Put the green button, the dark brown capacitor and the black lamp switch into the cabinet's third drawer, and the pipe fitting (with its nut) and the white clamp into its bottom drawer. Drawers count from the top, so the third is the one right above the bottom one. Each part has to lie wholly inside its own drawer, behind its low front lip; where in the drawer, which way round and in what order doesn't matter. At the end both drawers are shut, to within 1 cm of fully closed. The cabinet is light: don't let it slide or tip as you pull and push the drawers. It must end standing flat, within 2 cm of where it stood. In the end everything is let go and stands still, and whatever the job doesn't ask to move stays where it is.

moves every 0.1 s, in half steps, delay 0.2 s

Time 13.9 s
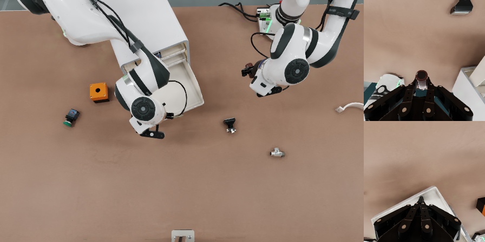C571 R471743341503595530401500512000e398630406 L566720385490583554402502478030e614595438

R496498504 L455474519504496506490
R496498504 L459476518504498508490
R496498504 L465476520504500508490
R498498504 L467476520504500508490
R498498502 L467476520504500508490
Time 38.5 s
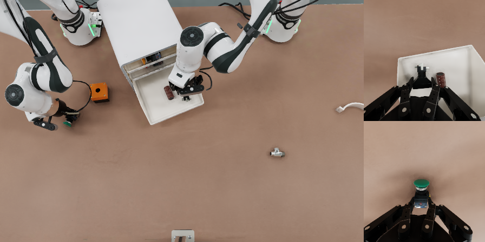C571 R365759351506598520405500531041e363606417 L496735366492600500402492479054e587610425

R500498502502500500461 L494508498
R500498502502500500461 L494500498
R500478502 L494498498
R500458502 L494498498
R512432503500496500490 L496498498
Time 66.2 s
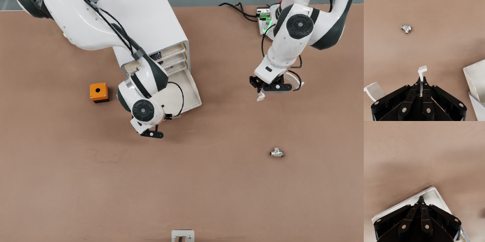C571 R469756346504595530401500512000e398632404 L573718358499600498400499500009e617591453

R500500504 L489494511504492498492
R500500504 L493494510504494498492
R500500504 L495494512504494498492
L495494512504494496492
L495494510504494496492
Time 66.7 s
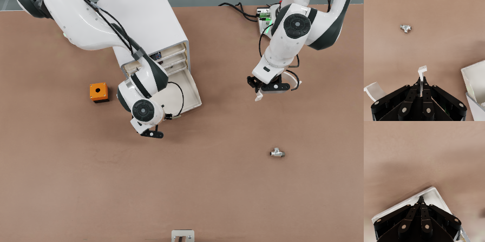C571 R469756346504595530401500512000e398632404 L571717358499600498400499498009e617591452

L496494508
L500494504
L504496500
L508498498
L508500498
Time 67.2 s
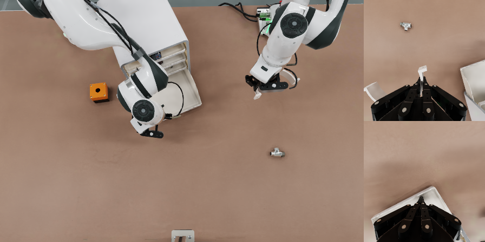C571 R469756346503595531401500512000e398632404 L569717359500600500400500495009e617591452

L506500500
L504500500
hold
hold
hold
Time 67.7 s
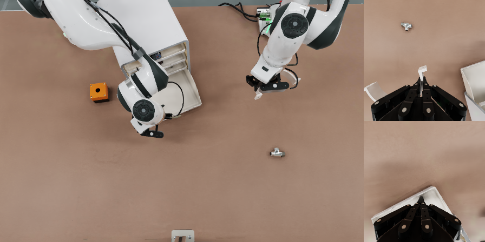C571 R469756346503595531401500512000e398632404 L570717359500600500400500495009e617591452

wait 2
R500472502 L496502500
R498446502 L492502500
R488428501500500500540 L464506498
R476418497500500500540 L436510496
R466418496500500500540 L411514493
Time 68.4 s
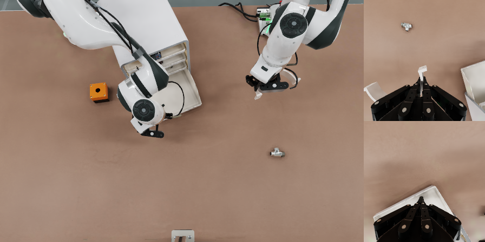C571 R469753346503595531401500512001e398631405 L570717359501600500400501495009e617592452

R443432489500500500540 L397518488
R423444485498500500540 L393522484
R409456481498498500540 L395524482
R399460482498498500538 L397524482
R397460482498498500526 L397522482
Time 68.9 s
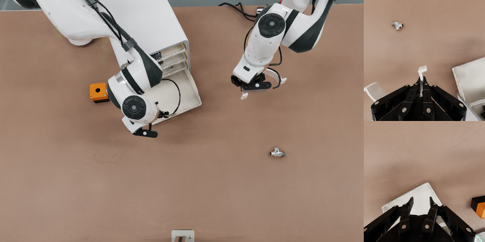C571 R465741342503595531401500512052e394626406 L556718360501600500400501495009e613593448

R397458482498496500513 L397520482
R397458484 L395518484
R399458484 L395518486
R399458484496496502500 L395518486
R399458484 L395520486
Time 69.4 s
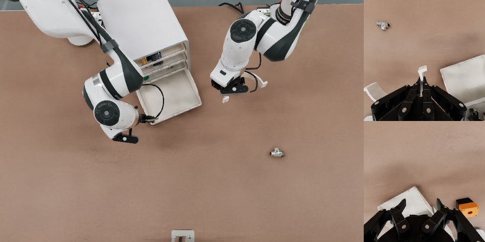C571 R447734334504595530401501512090e386620407 L536721358501600499400501495009e605597438

R399458484 L395520486
R399458484 L395520486
R399458484 L395520486
R401460482 L393520486
R401460482496496502500 L393520486
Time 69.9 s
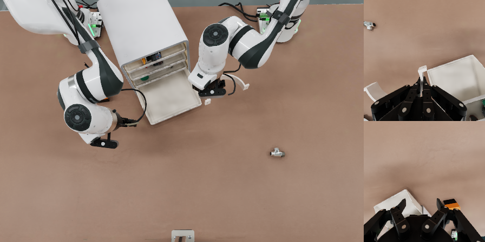C571 R431727328504595529401501511090e381616408 L518724357501600499400501495009e596603430

R403460480496496502500 L393520486
R405458480496496502500 L391520486
R405458478 L391520486
R431468486 L391520486
R458478494 L389520487
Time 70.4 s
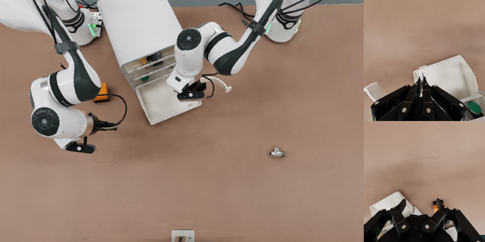C571 R415720322504596529401500511090e375614409 L500727356502600499400502495009e587611423

R480488501 L389520487
R490492505 L389520487
R490492505 L389520485
R490492505 L389520485
R492492504 L393530482
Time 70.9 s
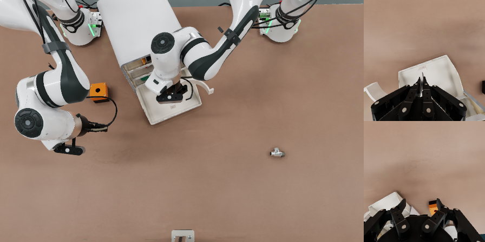C571 R409718320504596528401501511090e373613409 L482729355502600499400502496009e576623419

R494494504 L395540480
R494498504 L415542481
R494500504 L439556482
R496504504 L463568484
R496504504 L481568485
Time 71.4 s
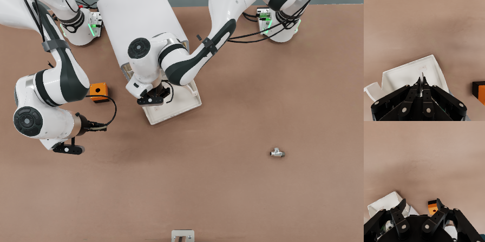C571 R408716320503596528400500510090e373612410 L466734355502600499400502496009e565640417

R498504504 L489564487
L487542487500500506492
L485534487500500508492
L485530489500500508492
L485530489500500506492
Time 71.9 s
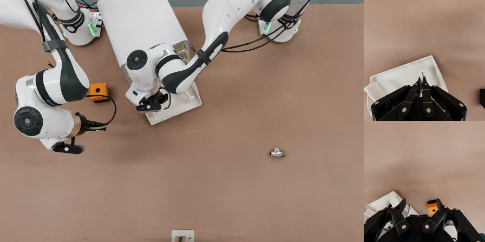C571 R408717321502596528400500509090e373612410 L464746354504600500400504495009e561650416

L485524489500500506492
R502500496 L485524489500502508492
R502502496 L485522489498502508492
R502502496 L485524491498502508492
L487524491500502506492
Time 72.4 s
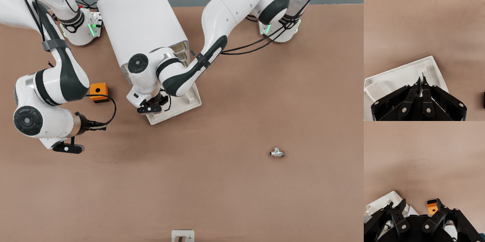C571 R408717321502596528400500509090e373612410 L464750354503600501400503495009e560652415

L490526493
L490522493
L487516491500500506492
L485510489498500506492
L485506489498502506492
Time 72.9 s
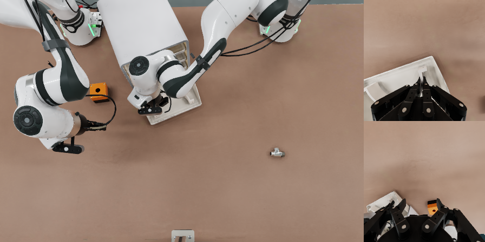C571 R408717321502596528400500510090e373612410 L464753354504600501400504495009e560654415

L485504491498502508492
L485506491500500508492
L492506492
L496506496
L498504496
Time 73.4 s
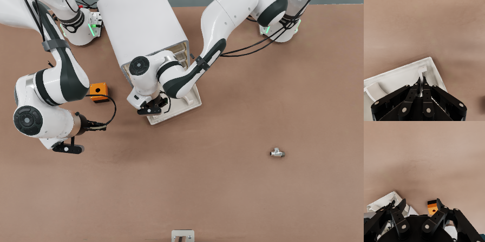C571 R408717321502596528400500510090e373612410 L463753353502600499400502496009e560654415

L498502498
hold
L498502502
L496502504
L496502506
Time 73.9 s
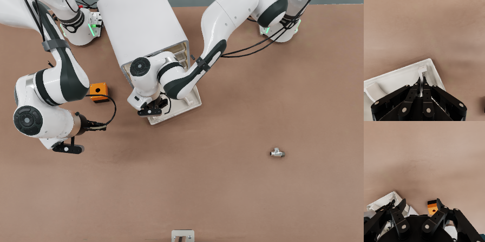C571 R408717321502596528400500510090e373612410 L463754352501600499400501495009e560655415

L496502506
L496502506
L498502504
L498502504
L498502504
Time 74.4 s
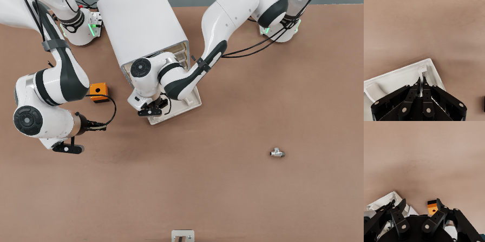C571 R408717321502596528400500510090e373612410 L463754352500600500400500496009e560655414

L498502504500500500524
L498502502500500500524
L498502502500500500524
L502498500498500498513
L504494496
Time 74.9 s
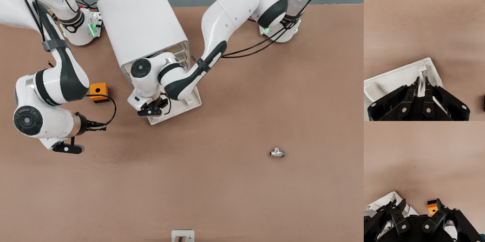C571 R408717321502596528400500510090e373612410 L462754353500600501400500496026e560655414

L504490496
L504490496
L506492498
L506494500
L508496500
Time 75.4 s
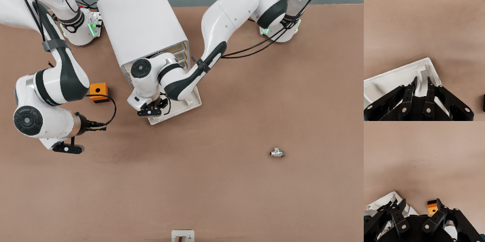C571 R408717321502596528400500510090e373612410 L461755353499600501400499496033e560655414

L508496500
L508472500
L508446500
L518406497500500496540
L530374492500500498540
L557394485500502498540
L583430479502502498540
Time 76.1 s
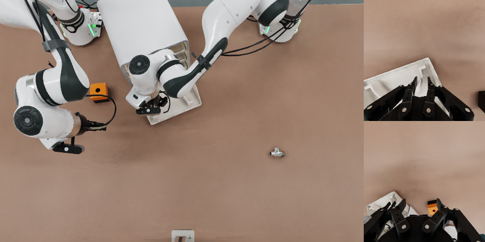C571 R408717321502596528400500510090e373612410 L462747352500600500400500496040e561652414

L603468478504504498529
L613494477504504498517
L609504480504506500500
L603506484504506502500
L599502486502506504500
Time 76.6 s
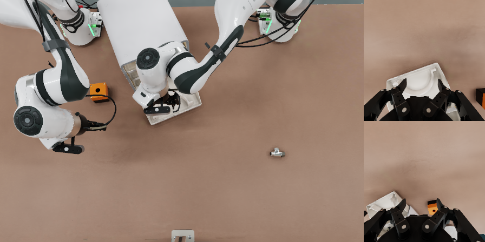C571 R408717321502596528400500510090e373612410 L473734346502600499400501496089e568639414

L597498486502506504500
L597496486502506504500
L597494486502504506500
L595496484502504506500
L595496486502504506500
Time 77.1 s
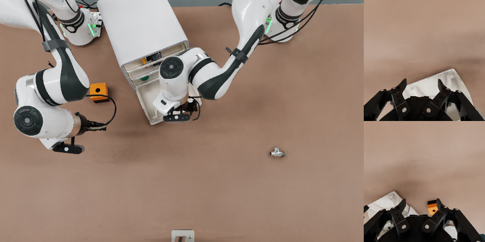C571 R408717321502596528400500510090e373612410 L491735339503600499400503499090e577629412

L595496486502504506500
L593496484502504506500
L591496485502506506500
L591496483502506506500
L589496483502504506500
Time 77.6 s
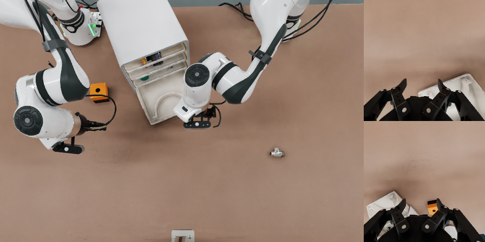C571 R408717321502596528400500509090e373612410 L511735332503600499400503501090e587621411

L589496483500504506500
L587494483500504506500
L587494483500504508500
L587494483500504508500
L589494481500504506500
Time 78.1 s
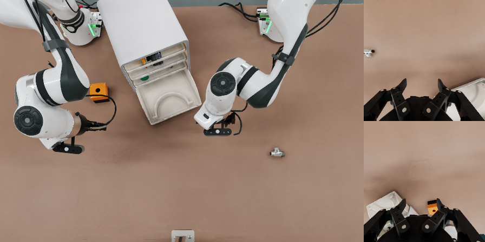C571 R408717321502596528400500509090e373612410 L528734325504600500400504503090e594617411

L589496481500504506500
L585496481500504506500
L583496481500504508500
L583496479500506508500
L583496479498506506500
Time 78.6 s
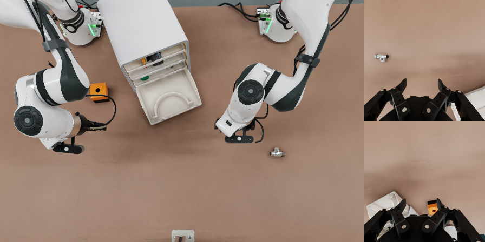C571 R408717321502596528400500509090e373612410 L545734320504600500400504505090e600615411

L583494479498504506500
L583494479498504506500
L583494479498504506500
L583496477498504506500
L583496477498504508500
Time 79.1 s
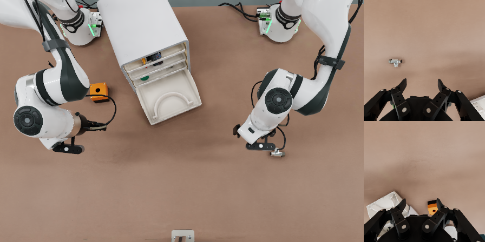C571 R408717321502596528400500509090e373612410 L564733313503600501400503507090e607613410

L581496475498504508500
L581502475498504506500
L579506473498504506500
L571510474498504506500
L547510479498504506500
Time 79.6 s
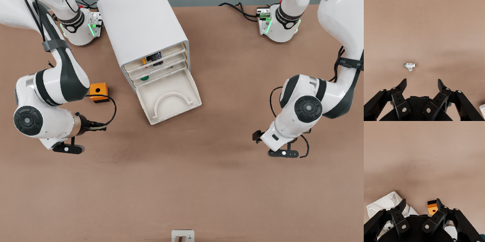C571 R408717321502596528400500509090e373612410 L582733307503600501400503509090e612613409

L535518480498502508500
L525524481498502508500
L521530481498502508500
L519532479498502506500
L515528479496502506500
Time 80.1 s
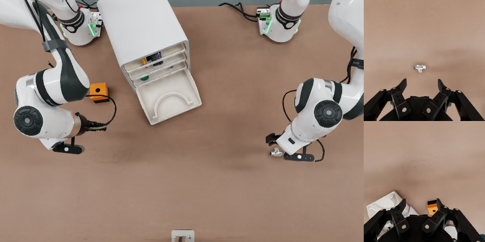C571 R408717321502596528400500509090e373612410 L593734304503600501401503510090e616613408

L511524479496502506500
L509520479496502506500
L509518479498500506500
L509518479498500506500
L509518479498502506500
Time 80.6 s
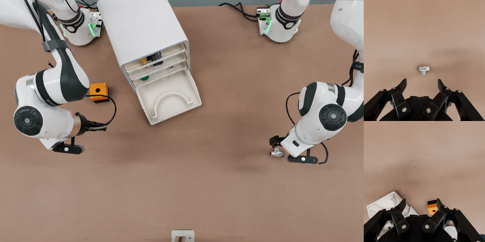C571 R408717321502596528400500510090e373612410 L597738303503600501401503511090e617615406

L503516482498502506500
L497514484498502506500
L493512484496500506500
L493510486496500506500
L493510486496500506500
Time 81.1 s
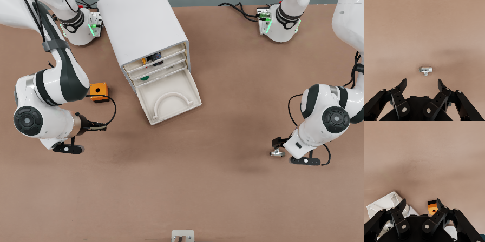C571 R408717321503596528400500510090e373612410 L599739302503600501401503511090e618616405

L495510490
L496508492
L496504496
L496500498
L496498500
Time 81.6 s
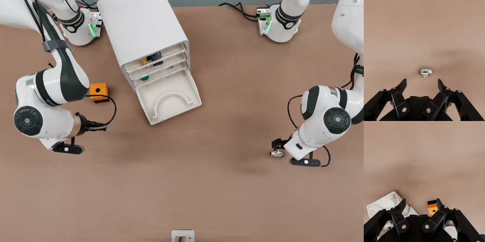C571 R408717321503596528400500510090e373612410 L599740300501600500401501511090e618616404

L496496500
L498498502
hold
hold
hold
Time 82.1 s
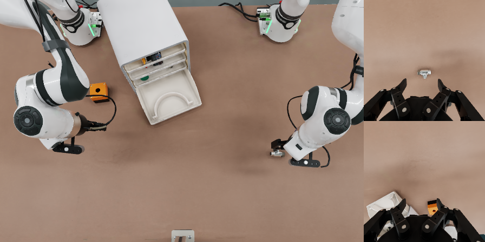C571 R408717321503596528400500510090e373612410 L598740300500600500401500511090e618617404

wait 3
L500518504
L498536504502498500500
L498564504502496500500
L496588502500494500500
L496594500498492500500
L498592500498490498500
L500576500498492498500
L504560498498494496500
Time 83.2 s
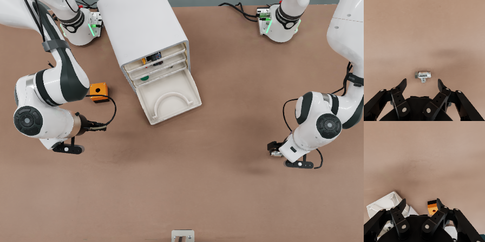C571 R408717321503596528400500510090e373612410 L597752301499600501400499510090e618622400

L506534496498494496500
L506514494498496494500
L506502492498496494500
L506498492498496494500
L506498492498496494500
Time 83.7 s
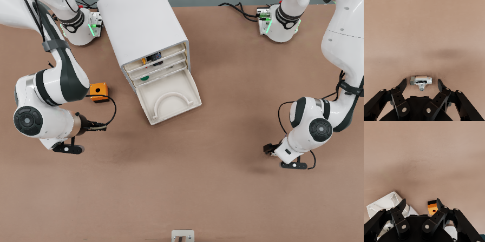C571 R408717321503596528400500510090e373612410 L597762302498600501400498508090e618626397

L506500494498496494500
L506500496500498494460
L504502496500500496460
L502502498500500496460
L502502498500500498460
